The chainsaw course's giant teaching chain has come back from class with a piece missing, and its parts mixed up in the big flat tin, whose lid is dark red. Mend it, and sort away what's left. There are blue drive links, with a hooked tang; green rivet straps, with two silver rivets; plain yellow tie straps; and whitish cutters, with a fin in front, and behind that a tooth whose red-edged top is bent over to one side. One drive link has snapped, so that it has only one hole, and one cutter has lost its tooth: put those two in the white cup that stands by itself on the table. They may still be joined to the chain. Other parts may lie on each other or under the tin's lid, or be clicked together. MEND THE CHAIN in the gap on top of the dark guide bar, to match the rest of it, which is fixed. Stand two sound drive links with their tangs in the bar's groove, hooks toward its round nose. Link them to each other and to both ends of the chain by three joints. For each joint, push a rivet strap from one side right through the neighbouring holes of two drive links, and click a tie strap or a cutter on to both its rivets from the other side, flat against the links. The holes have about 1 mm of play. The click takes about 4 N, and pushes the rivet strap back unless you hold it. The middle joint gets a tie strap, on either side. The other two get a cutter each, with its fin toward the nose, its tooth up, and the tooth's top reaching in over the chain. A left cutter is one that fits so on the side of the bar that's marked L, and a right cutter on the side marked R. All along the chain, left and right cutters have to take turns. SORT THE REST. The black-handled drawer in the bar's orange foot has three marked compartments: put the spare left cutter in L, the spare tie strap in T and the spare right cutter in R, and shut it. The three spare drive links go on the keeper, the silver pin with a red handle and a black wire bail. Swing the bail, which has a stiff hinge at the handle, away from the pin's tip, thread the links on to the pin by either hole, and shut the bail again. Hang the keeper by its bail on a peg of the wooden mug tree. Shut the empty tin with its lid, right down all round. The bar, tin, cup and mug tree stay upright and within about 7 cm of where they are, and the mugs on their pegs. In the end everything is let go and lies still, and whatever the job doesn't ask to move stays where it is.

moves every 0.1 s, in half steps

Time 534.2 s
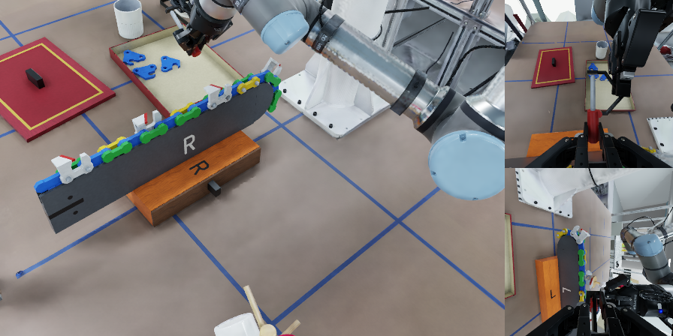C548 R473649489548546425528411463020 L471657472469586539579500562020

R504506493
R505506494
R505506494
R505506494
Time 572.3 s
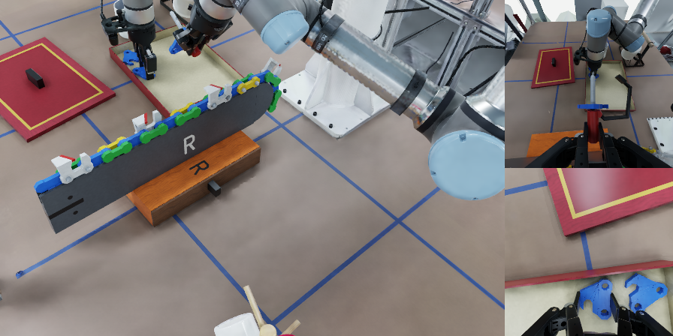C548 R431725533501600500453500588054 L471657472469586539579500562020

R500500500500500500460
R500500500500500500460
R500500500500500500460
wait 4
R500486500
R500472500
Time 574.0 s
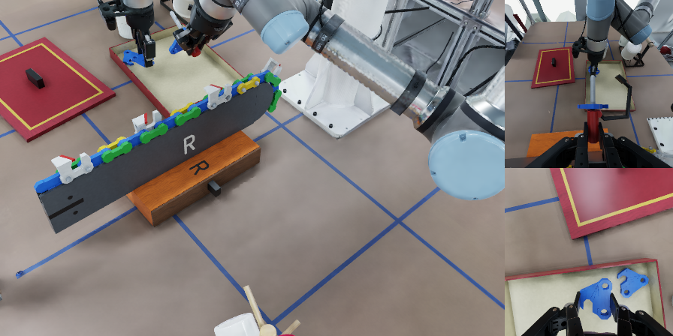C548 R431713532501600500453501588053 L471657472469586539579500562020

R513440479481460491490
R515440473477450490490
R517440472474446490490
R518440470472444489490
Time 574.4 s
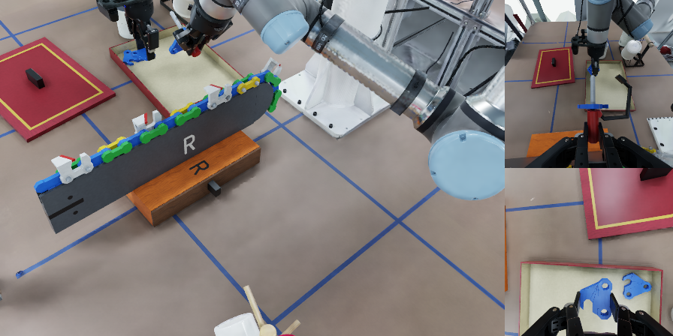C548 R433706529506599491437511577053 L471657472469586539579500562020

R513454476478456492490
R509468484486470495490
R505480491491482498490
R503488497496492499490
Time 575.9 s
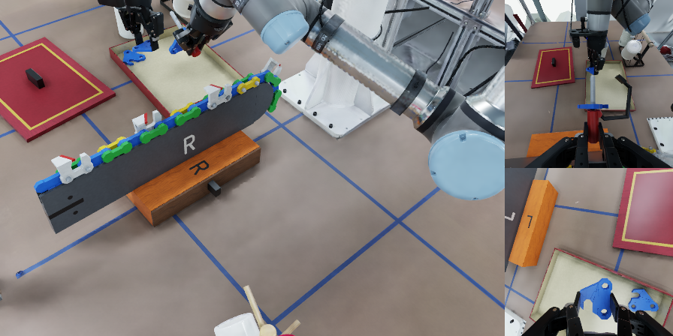C548 R436696525515597479417524551053 L471657472469586539579500562020

R518446470467446498490
R517446472466446500490
R517446472466446500490
R517444472465446501490
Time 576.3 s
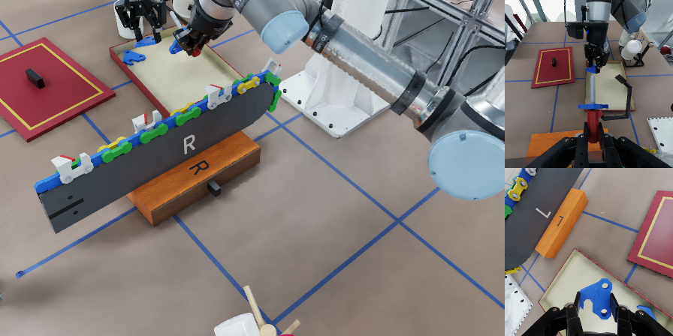C548 R438689521522593469409530527053 L471657472469586539579500562020

R518444470463446503490
R518444470464446505490
R518444470462446507490
R518444470461448508490
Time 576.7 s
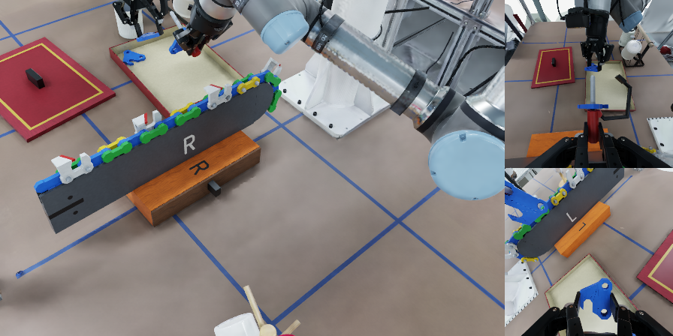C548 R440682518528588461405531501053 L471657472469586539579500562020

R518444470459448507490
R518444470458450509490
R518444470457452510490
R516444469457452510490
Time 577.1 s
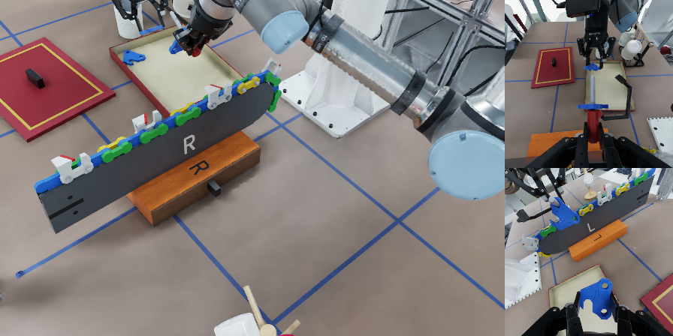C548 R443675514535581453407526475053 L471657472469586539579500562020

R516444469457454513490
R516444469456454514490
R518444470454456516490
R518444470454456516490
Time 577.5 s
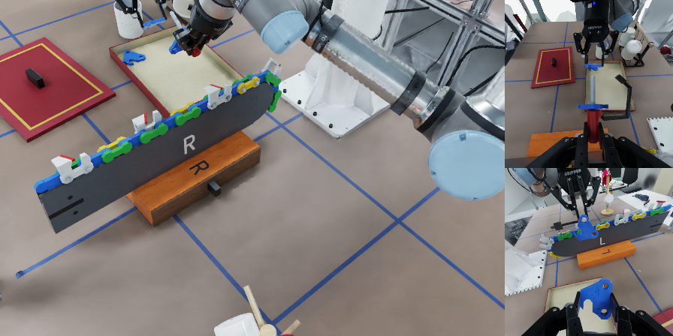C548 R445668510540574445412514454053 L471657472469586539579500562020

R518444470453458517490
R518444470453460517490
R516444469452460519490
R516444469450462520490
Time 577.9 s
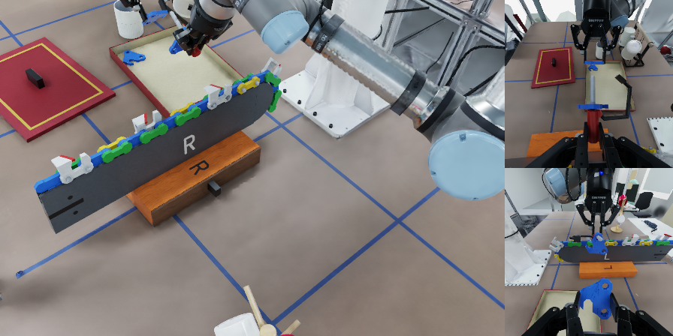C548 R447661507545565439421497438053 L471657472469586539579500562020

R516444469450464520490
R516444469449464522490
R516444469448466521490
R520446465448466521490
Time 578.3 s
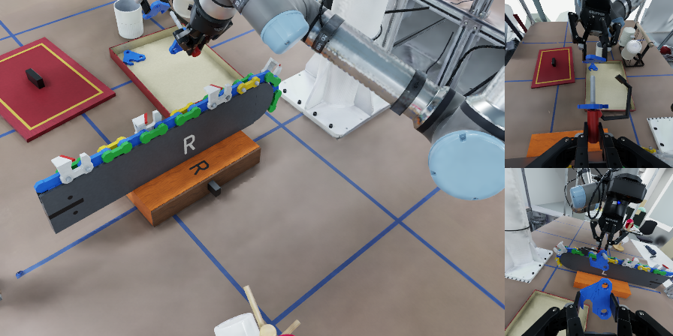C548 R449654503550556433433476430053 L471657472469586539579500562020

R523448462448468521490
R520464467461476517490
R517480472473484513490
R513492479483490507490
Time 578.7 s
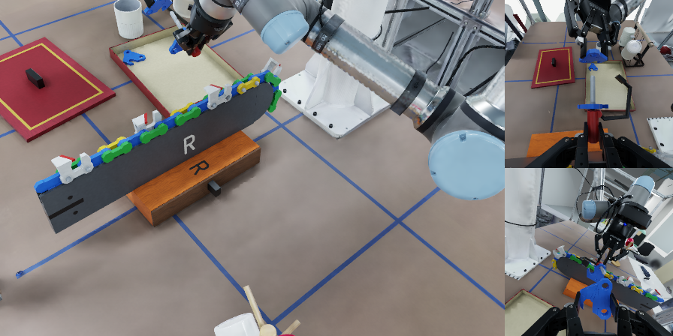C548 R451649499553547430443459429053 L471657472469586539579500562020

R512502484492496503490
R509504487
R508506488
R508506488
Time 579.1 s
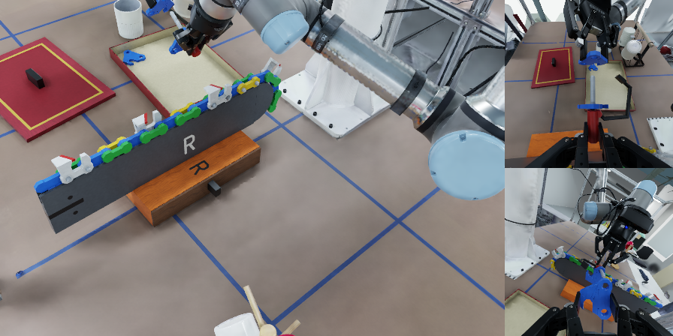C548 R453649498554546429444456429053 L471657472469586539579500562020

R506508490
R505508491
R505508491
R505508491
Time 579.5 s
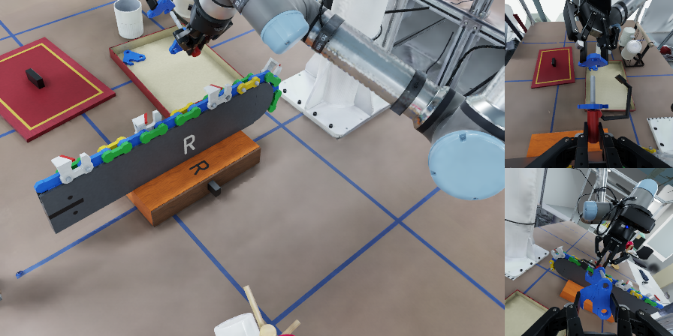C548 R453649497554546429444456429053 L471657472469586539579500562020

R505508491
R507508492
R507508492
R507506492500498500490
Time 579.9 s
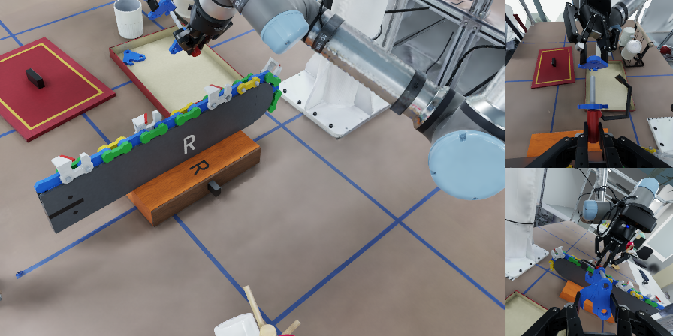C548 R454650496554546429444456429053 L471657472469586539579500562020

R505506491
R504506493
R504506495
R503506497
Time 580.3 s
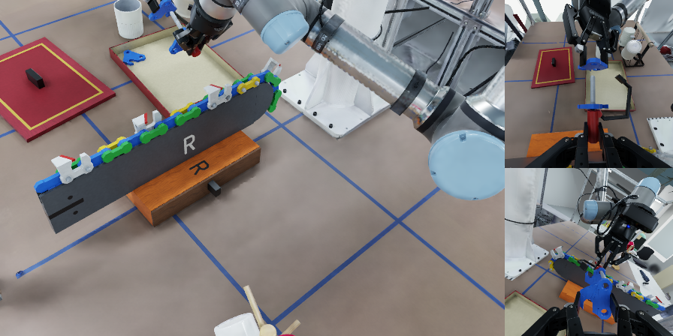C548 R454650495554546429445456429053 L471657472469586539579500562020

R503504497
R501504498
hold
hold
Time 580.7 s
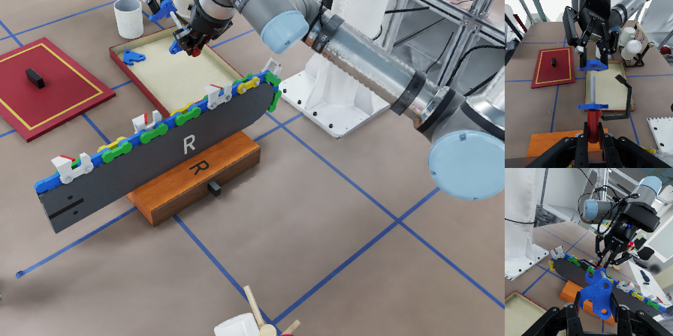C548 R455651495555546430445456429053 L471657472469586539579500562020

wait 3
R504500493
R507502485
R510502479
R511504475
R511504478
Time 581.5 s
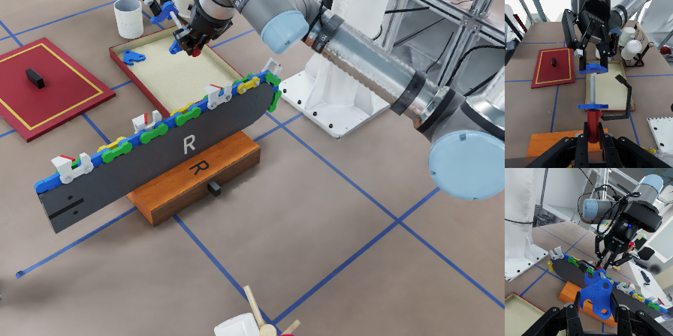C548 R456651493555546430445456429053 L471657472469586539579500562020

R510506479
R510506482
R509508484
R509508487
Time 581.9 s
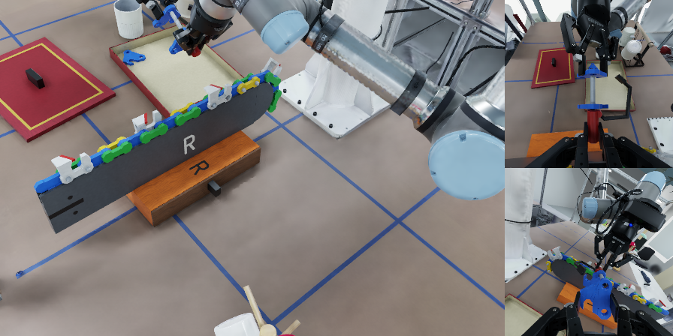C548 R457652491555546430445456429053 L471657472469586539579500562020

R508508488
R508508488
R508508488
R508508488
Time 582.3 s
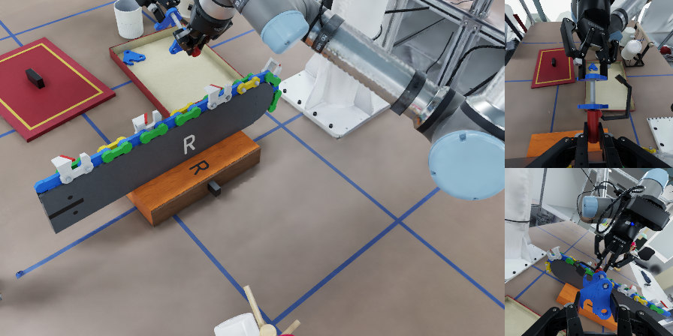C548 R458653490555546430445456429053 L471657472469586539579500562020

R509508487
R509508487
R508506488
R506506490
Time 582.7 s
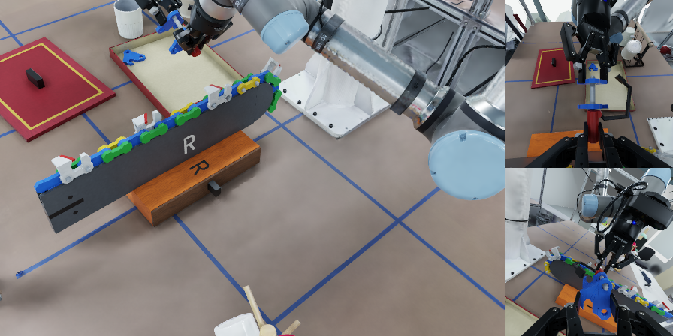C548 R459654488555546430445456429053 L471657472469586539579500562020

R505506491
R505506491
R505506491
R505506491
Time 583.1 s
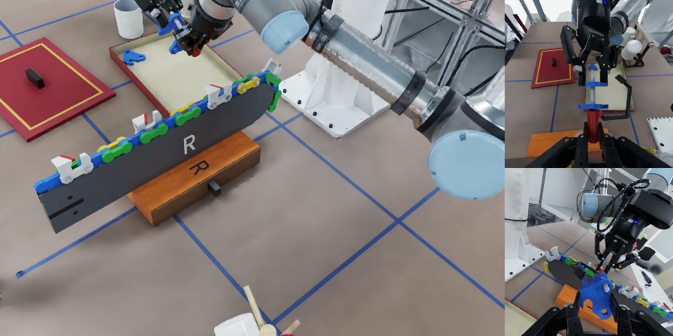C548 R460654487555546430445456429053 L471657472469586539579500562020

R504504493
R502504494
R502504494
R502504494
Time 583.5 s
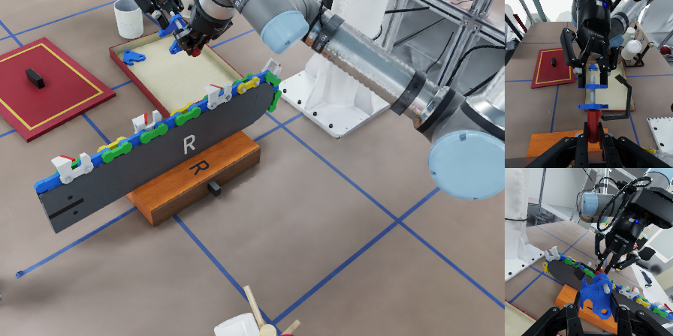C548 R460655487555546430445456429053 L471657472469586539579500562020

R504504493
R504504493
R504504493
R504504493
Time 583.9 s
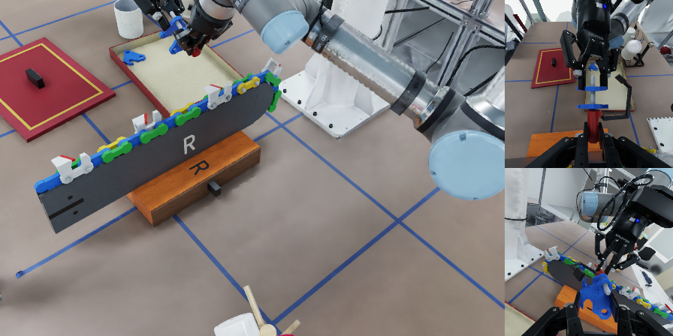C548 R461655486555546430445456429053 L471657472469586539579500562020

R504504493
R502504494
R502502494
R501502496
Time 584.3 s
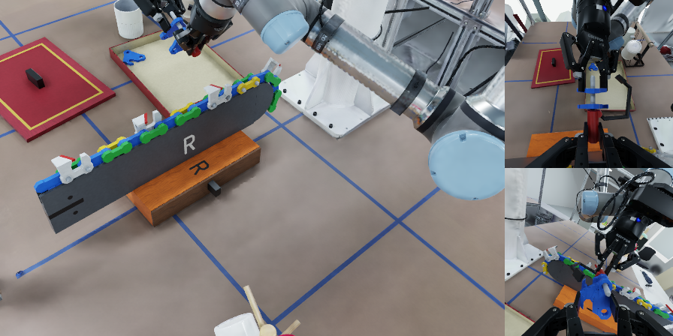C548 R461656485555546430445456429053 L471657472469586539579500562020

hold
hold
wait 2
R500500500500500500514
R500500500500500500509
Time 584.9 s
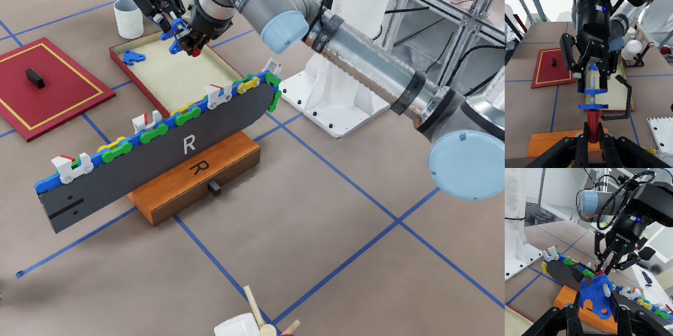C548 R462656485555546430445456429053 L471657472469586539579500562020

R492494509500500500509
R487490518500500500509
R483486522500500500509
R478480528
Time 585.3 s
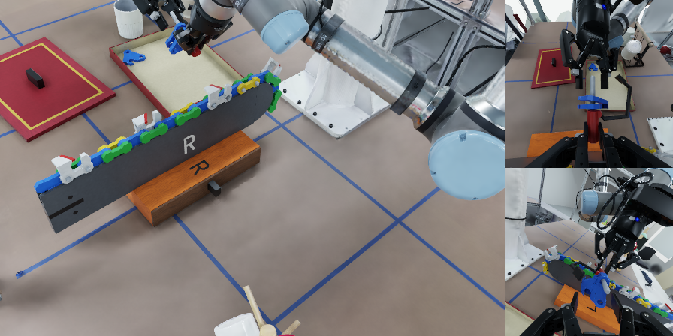C548 R460655486554546430445456429062 L471657472469586539579500562020

R477478530
R477478530
R479478530
R481478528
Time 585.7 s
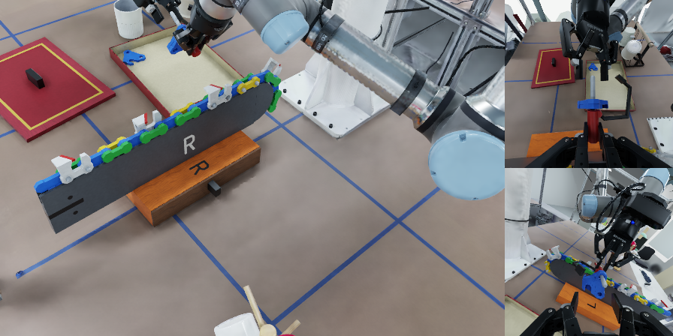C548 R458653490554546430445456429062 L471657472469586539579500562020

R482480527
R482482524
R487486518
R490484515
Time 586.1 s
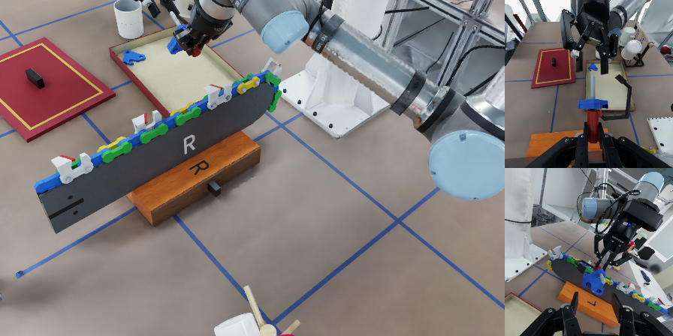C548 R456651492554546430445456429062 L471657472469586539579500562020

R494482510
R495478509
R496478507
R498478506
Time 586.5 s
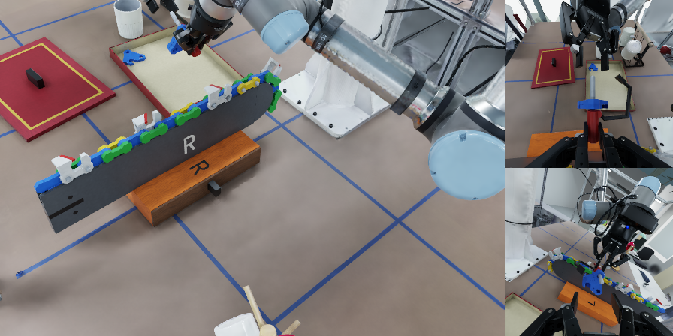C548 R455649493555546430445456429062 L471657472469586539579500562020

R496480505
R497482503
R497484503
R497484503
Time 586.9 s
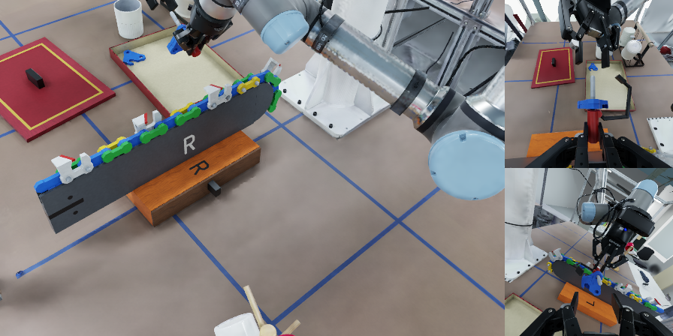C548 R455647494555546430445456429062 L471657472469586539579500562020

R497486503
R497486503
R499488504
R499488504
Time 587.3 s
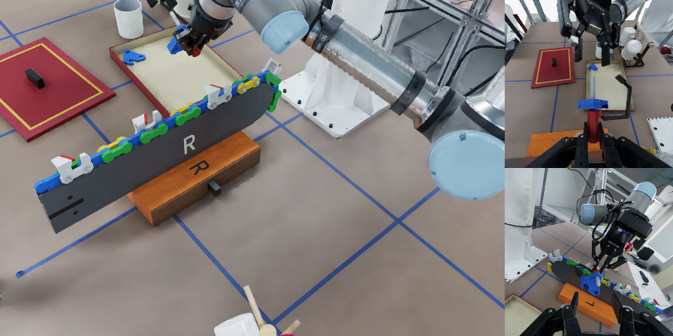C548 R455646494555546430445456429062 L471657472469586539579500562020

R499488504
R497490503
R497490503
R497490503
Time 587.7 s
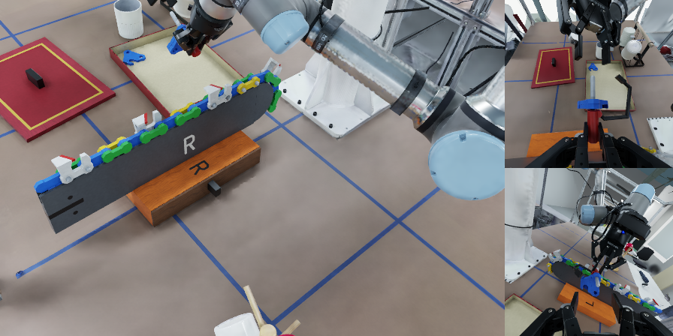C548 R454645494555546430445456429062 L471657472469586539579500562020

R499490502
R500490503499500502516
R500490503499500502516
R500490503499500502516
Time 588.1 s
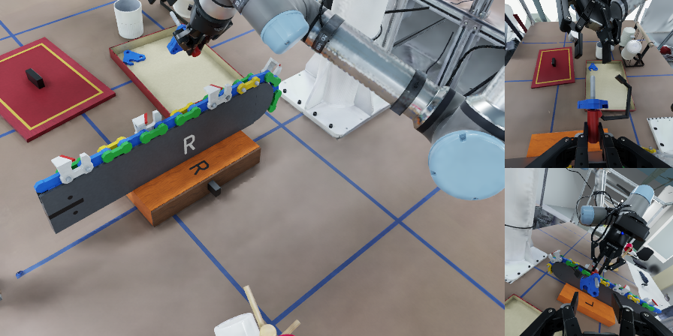C548 R454644494554546430445456429066 L471657472469586539579500562020

R499492502500500500516
R499494502500500500507
R499494502
R499496502
R499496502
R500496500
hold
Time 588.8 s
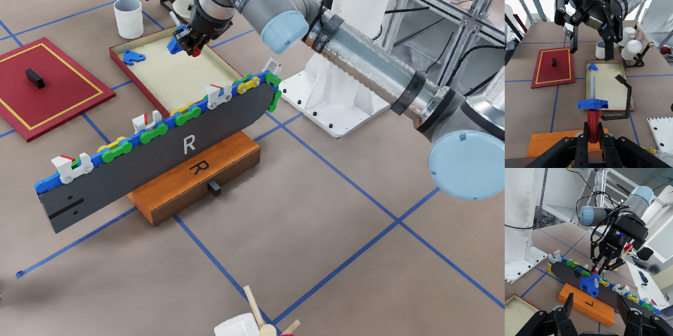C548 R454644494554546430445456429078 L471657472469586539579500562020

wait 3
R498504499
R494514498503504503500
R488532492508508507500
R479554490514512512500
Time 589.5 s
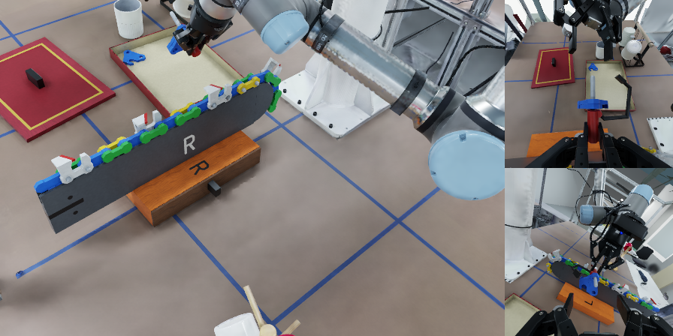C548 R453644494553547429445456429078 L471657472469586539579500562020

R471578491520516517500
R463602494527520524500
R452626503535522530500
R445648518541524535500
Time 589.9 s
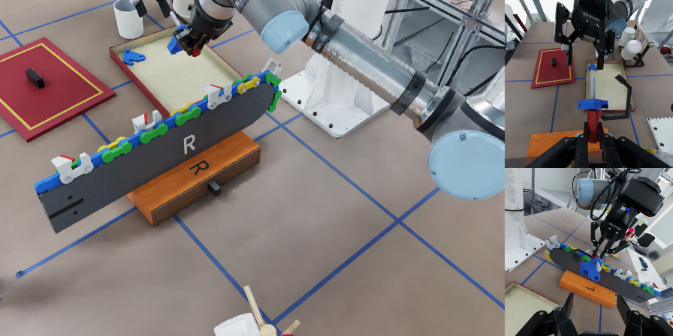C548 R449655493543558431443458429078 L471657472469586539579500562020

R435666539548522542500
R429678563556518546500
R424686590560514550500
R420686616566508552500
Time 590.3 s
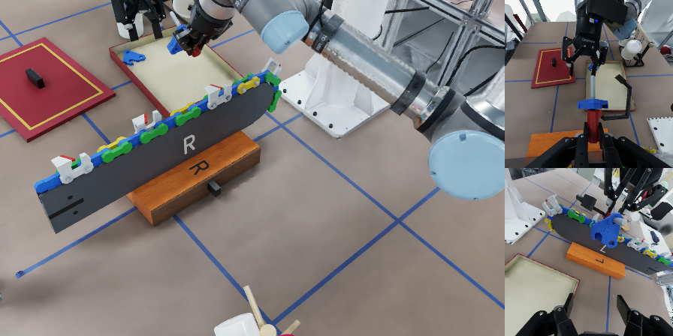C548 R441676499524578443444463426078 L471657472469586539579500562020

R419680642569502552500
R419668663572498552500
R422650678573492550500
R425630687573488547500
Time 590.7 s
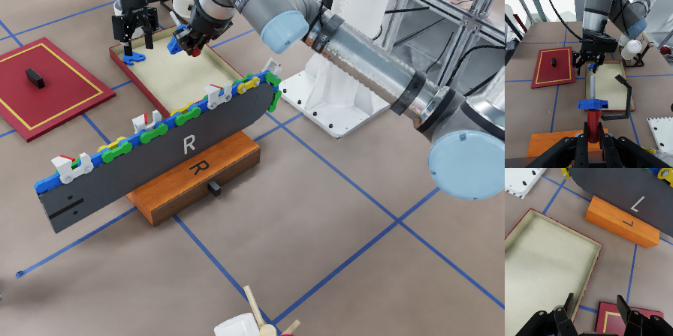C548 R432694514507593465449473418078 L471657472469586539579500562020

R431606686570486542500
R437584679563484537500
R447562661557484531500
R457544635547486525500
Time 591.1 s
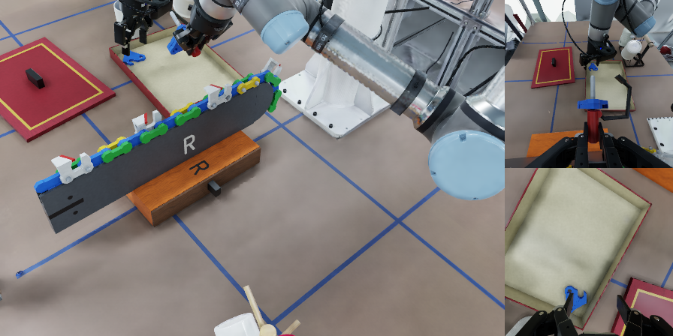C548 R424707535492599492457489410078 L471657472469586539579500562020

R470528601535488517500
R482518566523492510500
R490510539513496506500
R494506522507498504500
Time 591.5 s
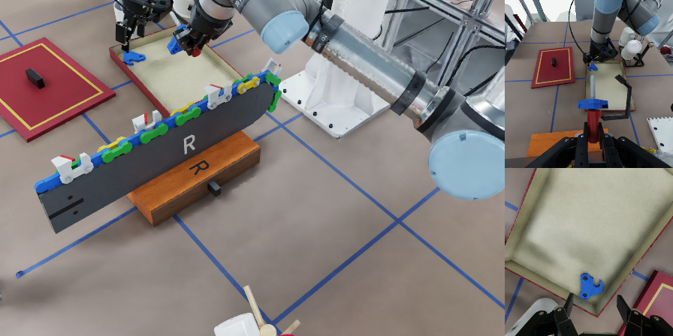C548 R421710546485599505462499408078 L471657472469586539579500562020

R498504511
R499502507
R499502504
hold
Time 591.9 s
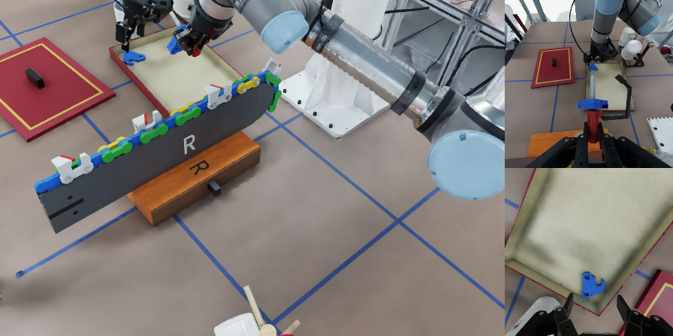C548 R420710547484599507462500408078 L471657472469586539579500562020

hold
hold
hold
R497512500500500497480
R497522500500500497480
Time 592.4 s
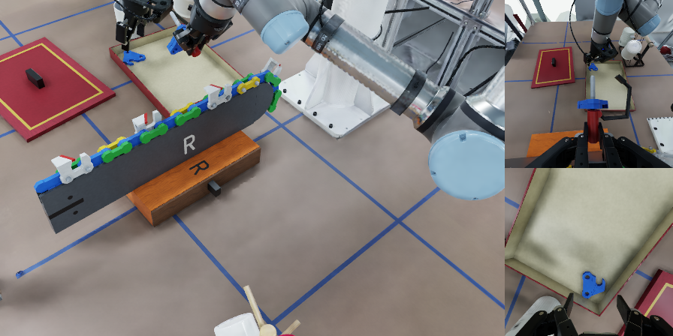C548 R420711548484598507462500407078 L471657472469586539579500562020

R494534500500500497480
R493540499
R493542499500500500489
R493544499
